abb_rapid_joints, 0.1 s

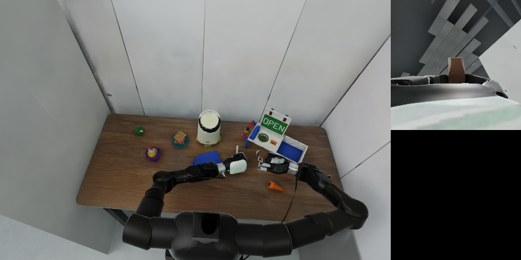R joints -38 -73 63 1 106 13 57, 328 -231 308, -28 50 82, 62 74 -24, 23, tips -42 134 169, -41 182 164, -32 123 100, -54 126 97, -74 129 93. L joints -49 6 -74 23 115 4 0, 477 -166 35, 86 -9 -51, -10 -99 0, 7, tips 9 139 174, 12 167 171, 16 127 110, 35 129 106, 53 131 102. Camera -137 25 1165, 57 4 -82, 6 -100 0
T_ROB_R: MoveAbsJ [-37.9,-72.7,62.6,1.0,106.3,13.0,56.9], vmax, fine, tool0;
T_ROB_R: g_MoveTo 23.1;
T_ROB_R: Set_thumb [-41.8,133.8,168.8];
T_ROB_R: Set_index [-40.8,181.7,163.7];
T_ROB_R: Set_middle [-32.2,122.7,99.6];
T_ROB_R: Set_ring [-54.0,126.1,97.3];
T_ROB_R: Set_little [-73.6,128.9,93.4];
T_ROB_L: MoveAbsJ [-48.8,6.4,-74.2,23.0,115.4,4.2,0.5], vmax, fine, tool0;
T_ROB_L: g_MoveTo 7.1;
T_ROB_L: Set_thumb [8.8,139.0,174.4];
T_ROB_L: Set_index [12.0,167.5,171.0];
T_ROB_L: Set_middle [16.4,127.0,109.6];
T_ROB_L: Set_ring [34.7,129.2,105.9];
T_ROB_L: Set_little [52.8,130.6,102.2];

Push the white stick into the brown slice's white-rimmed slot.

T_ROB_R: g_MoveTo 0.0;
T_ROB_R: Set_thumb [-41.8,133.4,168.9];
T_ROB_R: Set_index [-40.7,181.3,163.6];
T_ROB_R: Set_middle [-32.2,122.7,99.4];
T_ROB_L: MoveAbsJ [-47.8,11.0,-74.6,10.5,115.3,1.7,-4.6], vmax, fine, tool0;
T_ROB_L: g_MoveTo 0.0;
T_ROB_L: Set_thumb [8.9,138.8,174.5];
